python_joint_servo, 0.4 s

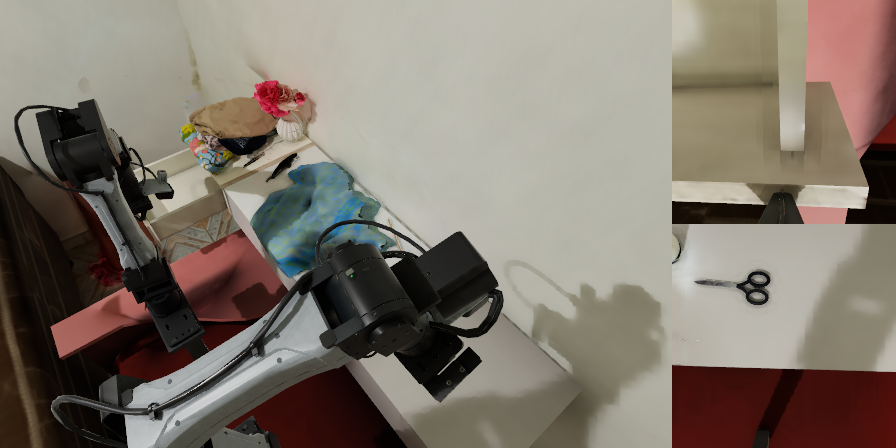R joints -12 77 99 -85 -5 -11, 272 -253 429, 45 -1 -89, 0 -100 1, 98. L joints 80 106 59 -39 -4 80, 42 524 114, -6 7 -100, 0 -100 -7, 0. Camera 47 -360 935, 38 51 -77, 80 -60 0
right.servo_j([-0.210, 1.347, 1.724, -1.484, -0.087, -0.198])
right.gripper.move(0.098)
left.servo_j([1.404, 1.858, 1.022, -0.681, -0.069, 1.402])
left.gripper.move(0.000)

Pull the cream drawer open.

left.servo_j([1.357, 1.868, 1.088, -0.833, -0.082, 1.356])
